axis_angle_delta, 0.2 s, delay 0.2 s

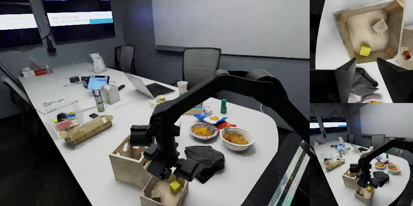R 348 241 102, 2 -13 -99, 98 18 0, 42. Camera 34 534 575, 71 -56 -42, -65 -75 -10

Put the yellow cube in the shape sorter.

position: 0.2 -0.3 -2.7; rotation: -1.00 -0.07 0.03 0.8; gripper: 4.3
